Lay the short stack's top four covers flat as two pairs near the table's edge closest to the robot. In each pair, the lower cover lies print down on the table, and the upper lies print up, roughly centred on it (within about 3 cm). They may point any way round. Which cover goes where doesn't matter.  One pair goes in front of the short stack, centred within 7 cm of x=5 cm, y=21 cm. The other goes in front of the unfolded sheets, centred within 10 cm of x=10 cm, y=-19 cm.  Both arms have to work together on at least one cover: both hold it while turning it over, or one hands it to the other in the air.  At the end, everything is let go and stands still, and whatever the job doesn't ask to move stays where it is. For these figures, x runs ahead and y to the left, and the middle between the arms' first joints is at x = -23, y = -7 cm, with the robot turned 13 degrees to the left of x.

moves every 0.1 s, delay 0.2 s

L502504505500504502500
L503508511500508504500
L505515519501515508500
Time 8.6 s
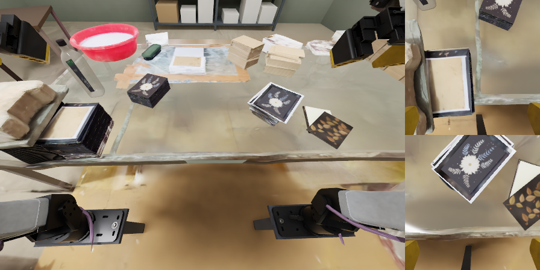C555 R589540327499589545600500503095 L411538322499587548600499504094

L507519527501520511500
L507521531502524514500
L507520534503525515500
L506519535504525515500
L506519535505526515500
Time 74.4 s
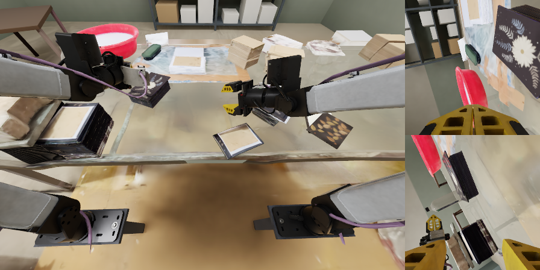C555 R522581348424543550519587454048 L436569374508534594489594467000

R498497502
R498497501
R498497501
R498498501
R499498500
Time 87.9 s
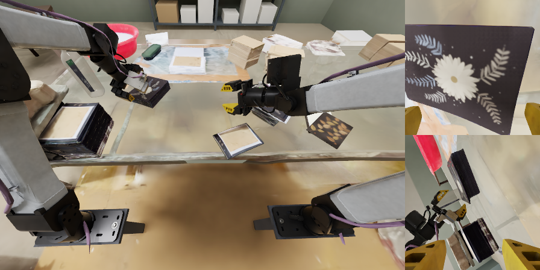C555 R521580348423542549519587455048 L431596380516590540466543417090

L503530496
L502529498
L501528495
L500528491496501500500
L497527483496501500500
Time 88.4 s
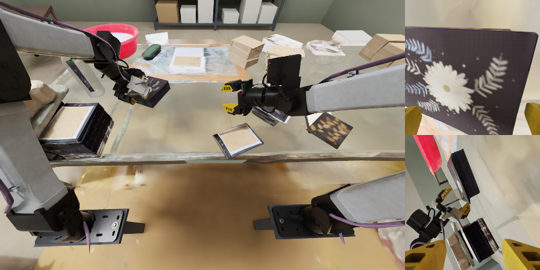C555 R521580348423542549519587455048 L432600380516589542465545418090

L495523478496501500500
L494517475497501500500
L492506478
L490502479
L488504479
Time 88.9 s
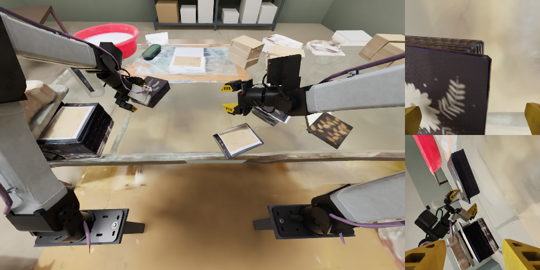C555 R521580348423542549519587455048 L431606373516591539465542416090

L489507478
L490508477
L491508476498502499500
L491507477498502499500
L494506482
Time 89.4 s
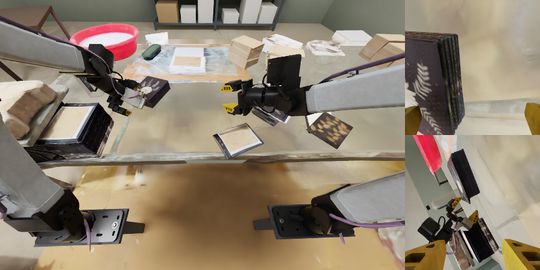C555 R521580348423542549519587455048 L427605366515590540465543416090

L496505487
L499501491
L499497492498502498500
L500491492497501498500
L499486493497501499500
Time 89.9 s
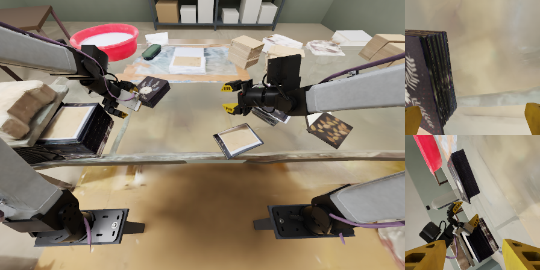C555 R521580348423542549519587455048 L426603363515590541465544417090

L501489499501500498500
L503494503506500498500
L505502505508499498493
L506507507510498498493
L506509508511498497491
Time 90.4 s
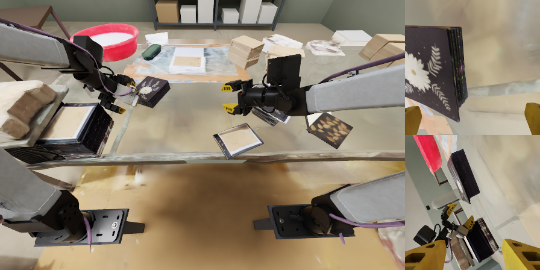C555 R521580348423542549519587455048 L426597365515587546465549420087

L506508509513497497495
L506505510514497497493
L506503511515497498500
L505502511516496498494
L504502510516496498500
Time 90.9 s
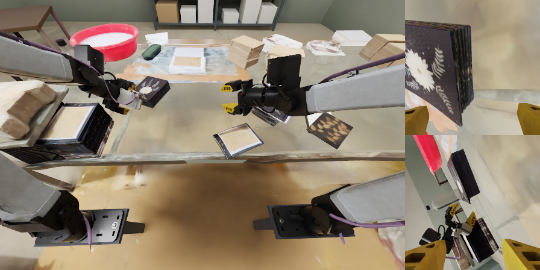C555 R521580348423542549519587455048 L427600366515580558469560426074

L502501510516495498493
L501500511517495498495
L500498511517495498493
L500499509517494498500
L500499509517494498494
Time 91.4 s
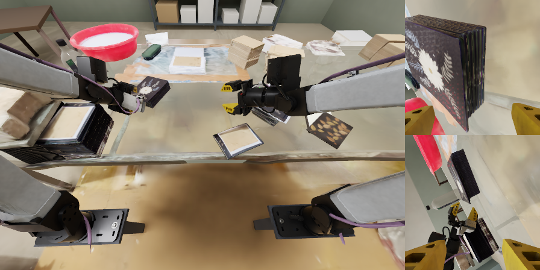C555 R521580348423542549519587455048 L428601368515568572474573437065

L500500508516494498500
L500502508518493497491
L499505507521491496493
L499509505518492496494
L498506504516493496500
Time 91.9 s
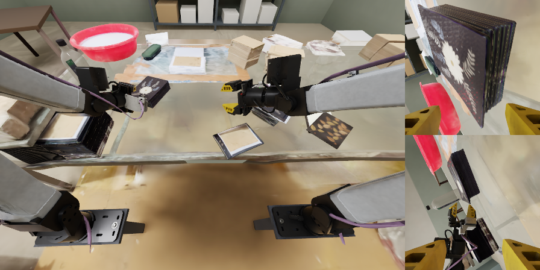C555 R521580348423542549519587455048 L429599371511551586479585452053

L497498505512494497500
L497497504509496498500
L498502501504497499500
L498509498
L498513496
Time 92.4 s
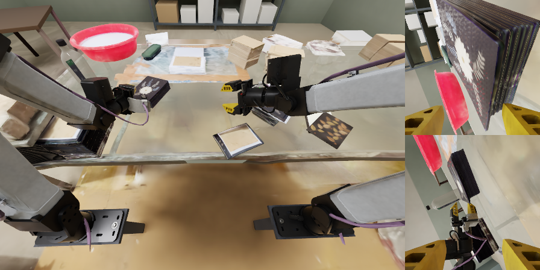C555 R521580348423542549519587455048 L429598373509537592484592464050

L499514496
L499514495
L500510497
L500504499
hold
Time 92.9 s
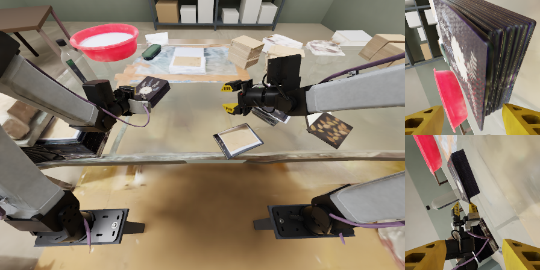C555 R521580348423542549519587455048 L429601372507539592485592463050

hold
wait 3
L500501499497501501500
L500501498494502501500
L499501497487505503508
L499497498483507504508
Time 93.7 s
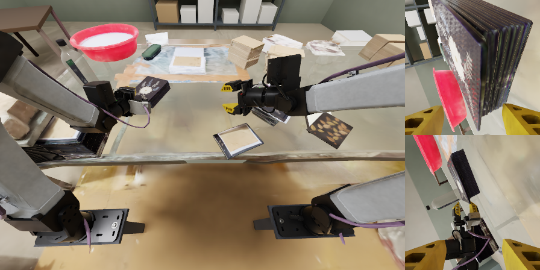C555 R521580348423542549519587455048 L429602372507540591485591461050

L500489499484509504509
L498491497484508503500
L498499491482507503506
L499503489482507503500
L498500488483507503507
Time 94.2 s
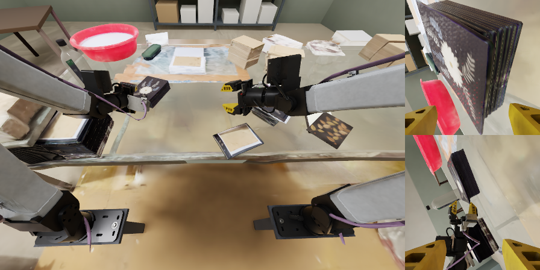C555 R521580348423542549519587455048 L429601372511556582479582447063

L497495489484507502505
L496492489485506502507
L497490489485506502500
L497491487485506501506
L497490486484506501500
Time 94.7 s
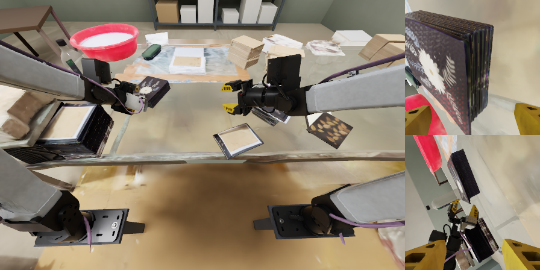C555 R521580348423542549519587455048 L429602370513571569473570433074

L496491485484506500507
L496492484484506500505
L497479485487505500500
L498467486490504499500
L505467501491505497508
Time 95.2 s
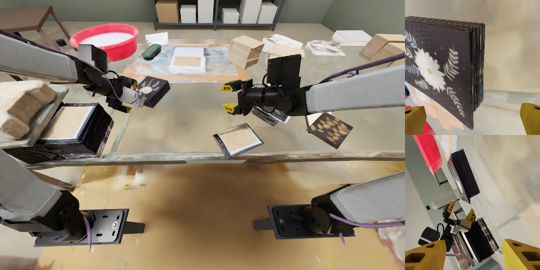C555 R521580348423542549519587455048 L427599369514581557469558425082

L510470512492506496508
L512479516492506495505
L512505508488505497500
L511523497485504499500
L511526495485504500500
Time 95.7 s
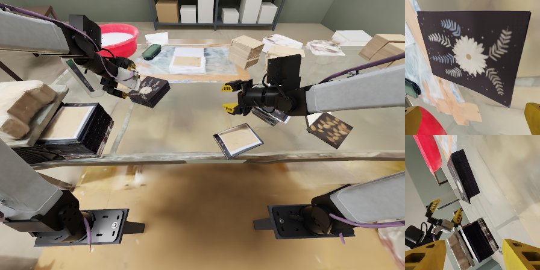C555 R521580348423542549519587455048 L428587378517582554468557424090

L509519496488503501500
L505509498492502501500
L502505498494501501500
L501505498494501501500
L501507498494501501500
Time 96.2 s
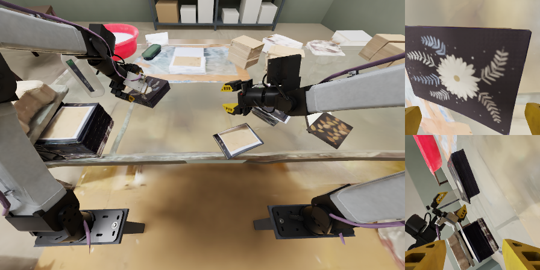C555 R521580348423542549519587455048 L432595379517588544466547419090

L502508498493501501500
L501503495494501501500
L500497493495501501500
L500496492496501500500
L500496493497501500500
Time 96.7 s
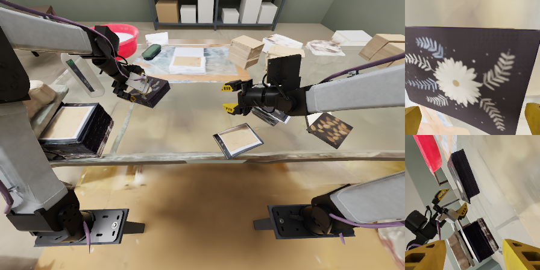C555 R521580348423542549519587455048 L432597380516590541465544417090

L500495494
L500495494
L500495494
L500495494
L500495495
L500494498
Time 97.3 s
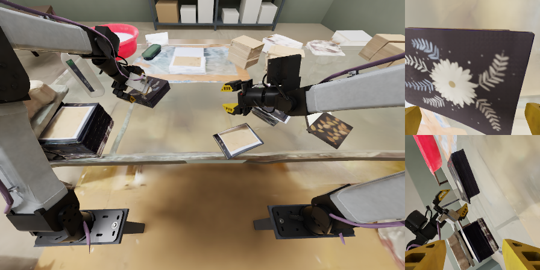C555 R521580348423542549519587455048 L432597379516591539465542416090

L500493500
L500494501
L501496500
L501497500
L501497500
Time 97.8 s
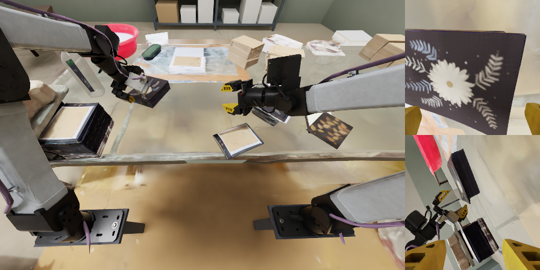C555 R521580348423542549519587455048 L432597378516591538465541416090

L500497500
L500497500
L501497500
L501498500
hold
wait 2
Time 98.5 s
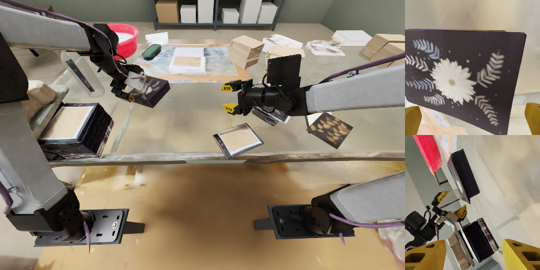C555 R521580348423542549519587455048 L432596378516591539464542417090

hold
L501509500
L501516500
L500529501
L500540501
L500538502
L500535503
L500533504
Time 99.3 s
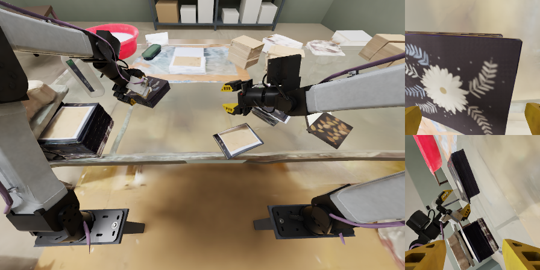C555 R521580348423542549519587455048 L432601378517590539464543417090

L500533502
L499532498497500500500
L498530494496500500500
L495526487496500500500
L493523481497500500500
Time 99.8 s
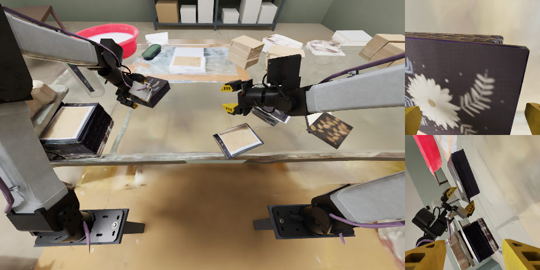C555 R521580348423542549519587455048 L432606378517590541464544418090

L490519476
L487517470495499501500
L485516468494499501500
L484516467494499501500
L484516467494499501500
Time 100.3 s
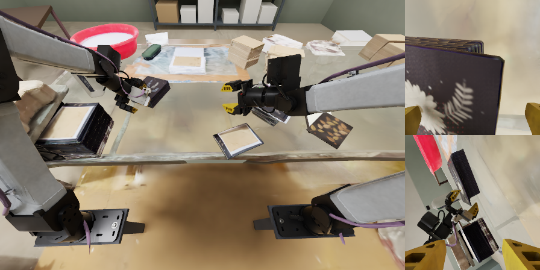C555 R521580348423542549519587455048 L431607373518588543464547419090

L484516467494499501500
L487515474494499501500
L490514480494499501500
L493509485493499501500
L494503486493499501500
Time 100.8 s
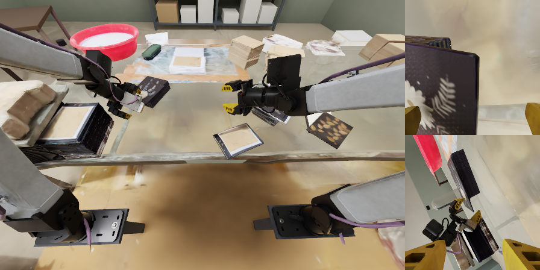C555 R521580348423542549519587455048 L427607365518588543464547419090

L494486488494498501500
L494469491495498501500
L496471500501498501500
L497481506507497501500
L499498506508496500492
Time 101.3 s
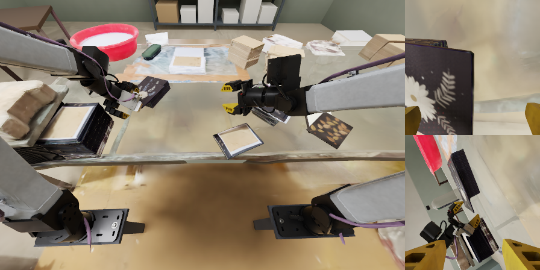C555 R521580348423542549519587455048 L427600364519589542464546419090

L500508508509495500492
L501508510511495500491
L500504513514494499495
L500499515517494500493
L499498517518493500495
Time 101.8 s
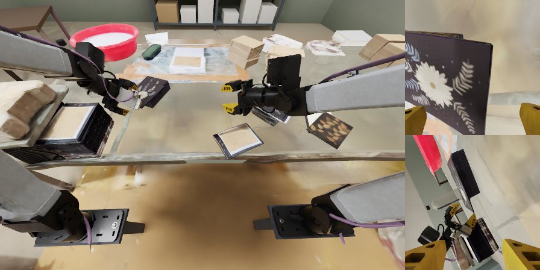C555 R521580348423542549519587455048 L428601364518584551466554423079

L499497518518493499494
L498496518518493499500
L498495517518492499493
L498495517519492499495
L498493516519492499493
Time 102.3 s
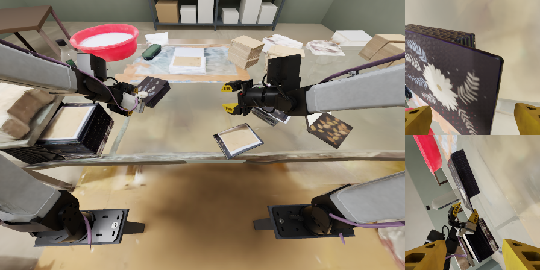C555 R521580348423542549519587455048 L429603367517574565471567431069

L497492515519492498500
L496492514519491498494
L496494514518491498500
L497495513521490497491
L496498513523489496493
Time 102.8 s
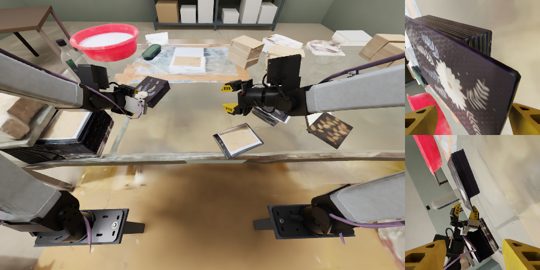C555 R521580348423542549519587455048 L430602369515560578475579444059

L496501511521489495494
L495498510518490495500
L494491511515492497500
L494490509511494498500
L494497506507495498500
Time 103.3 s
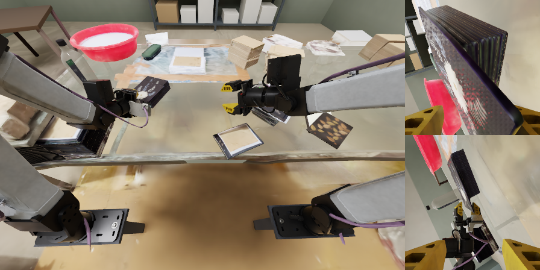C555 R521580348423542549519587455048 L430602371511543589482589459050

L495504502503495498500
L495507501501495499500
L496507500500496499500
L498503500
hold
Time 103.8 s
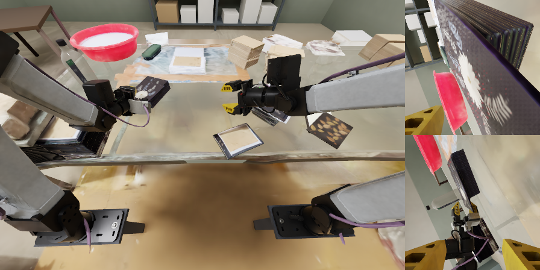C555 R521580348423542549519587455048 L429601372508539592484592463050

hold
hold
L501502499
L501502499
L503503504500503500500
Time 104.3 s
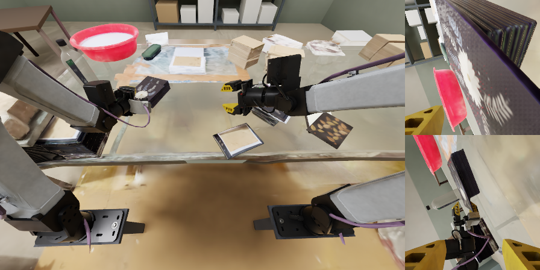C555 R521580348423542549519587455048 L429601372507538592486592464050

L505505508500506500500
L504503508500506500500
L504495508501505501500
L502485506503504501494
L500481504502503501494
L500475505502503501486
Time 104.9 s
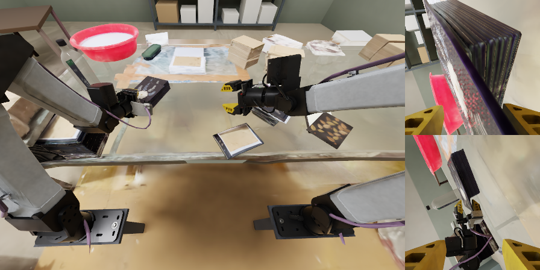C555 R521580348423542549519587455048 L430604373510540591485591462048

L501467506502502501489
L501463508503502501481
L501465508503502501486
L501470508502502501480
L502474507501502501487
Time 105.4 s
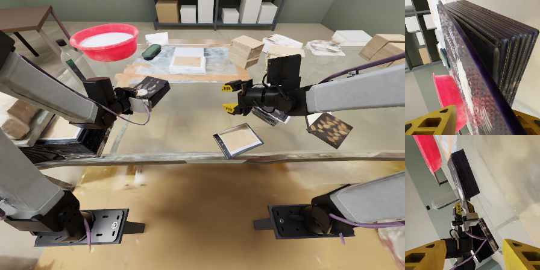C555 R521580348423542549519587455048 L431598374511539591485592463021

L502476507502502501487
L502482504500502501493
L500492500
L499499497496501501500
L499497498497501501500
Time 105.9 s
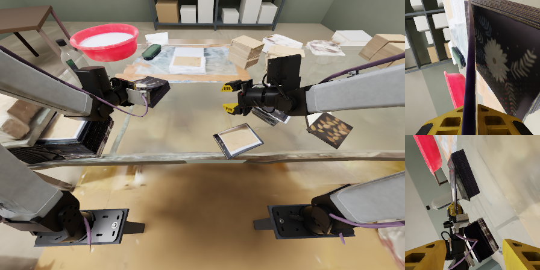C555 R521580348423542549519587455048 L431591376511535593485593466004

L500496498497501501500
L500496498497501501497
L500496498497501501497
L500497498
L500498499
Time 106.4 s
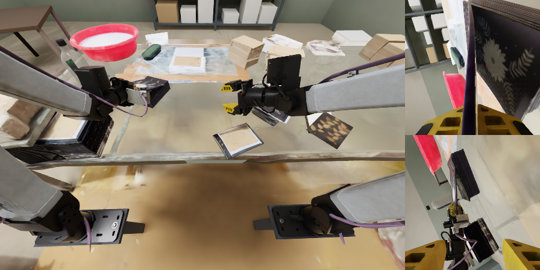C555 R521580348423542549519587455048 L431590376511536592485593465004

L500498499
hold
hold
hold
hold
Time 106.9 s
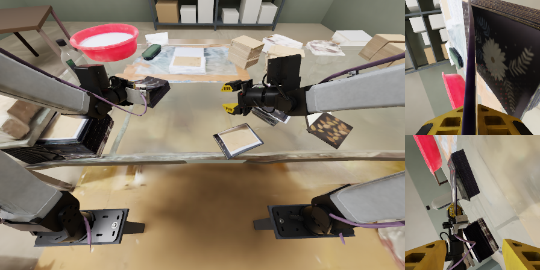C555 R521580348423542549519587455048 L431590376511538592484592464004

hold
hold
L501494500
L501488500
L500478498
L498469497
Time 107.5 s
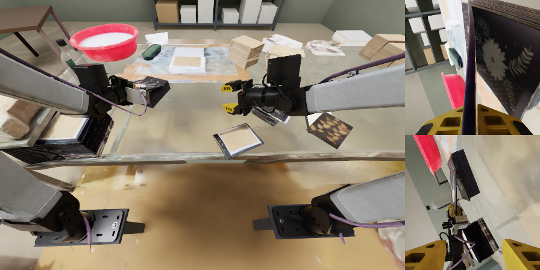C555 R521580348423542549519587455048 L431589375512539591483591463004

R498498503500498501500 L504459494503499499497
R496496506500496503500 L510452493504497499497
R495496506501496503500 L508462496504497499497
R493493510501494505500 L518475495503494497497
R491488513503493507500 L525489493502491496497
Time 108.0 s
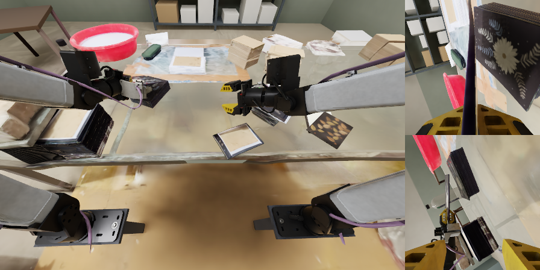C555 R521581348422542547519587454048 L434578371514540591483591462004

R490485516504492508500 L531493491501490495497
R487482519504489510500 L533490489503489494497
R485479521504486512500 L528489488503486494497
R484479522503485513500 L524490489504485494497
R479480520503485514500 L525491488503485494497
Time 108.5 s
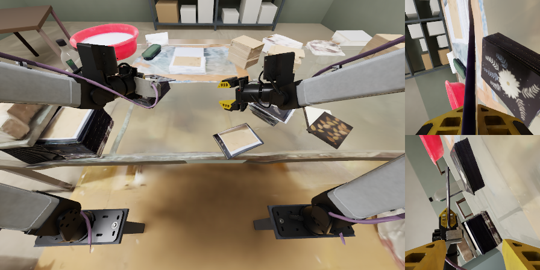C555 R517578354415535540516589457048 L450576367513542590487590459004

R475481518502485514500 L525489489504484493497
R474482517501485513500 L524487491505484493497
R481485511501489509500 L513484498506486494497
R481489506501492506500 L508483502506487494497
R479493502501494504500 L507486503506487494497
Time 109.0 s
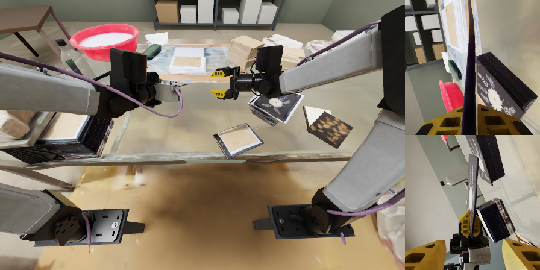C555 R511574364406521528509591460048 L466577360508544589493590456004

R477497503500496503500 L510489501505489495497
R479499503500497503500 L512491501505491495497
R483499504 L508493502504491496497
R486499506 L504494504504491496497
R487498507 L504493505505492496497
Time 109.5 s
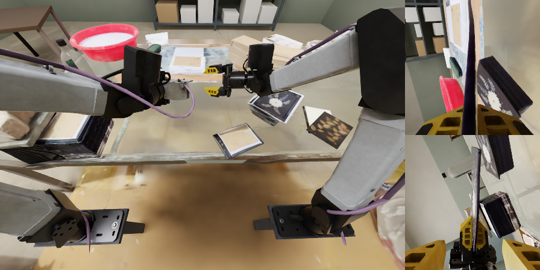C555 R504574364404518523508591460048 L470575358503543590499590457004

R487498507 L504493505505493497497
R488498506 L504493505505494497497
R489499506 L504492505505494497497
R489500505 L505492505505494496497
R491500505 L503492506505494497497
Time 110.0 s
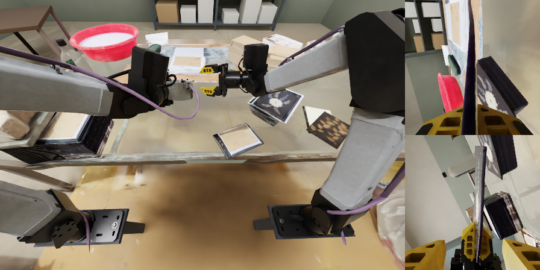C555 R501574365404518523508592460048 L472575357501543590501590457004

R493500505 L502493506505495497497
R495499504 L500493507505495497497
R496498504 L500493507505495497497
R496498504 L500494507505495497497
R496498504 L500493507505495498497
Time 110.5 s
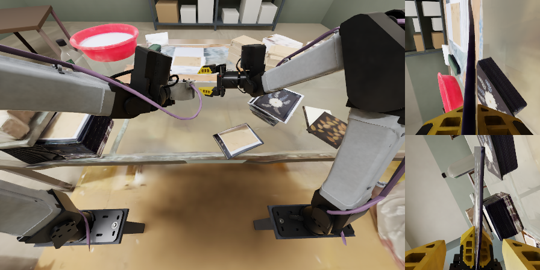C555 R500574365404518523508591460048 L473574357500543590502590457004

R496499503 L500493506504496497497
R497500501 L501491505504497497497
L501492503504499497497
L501496502
hold
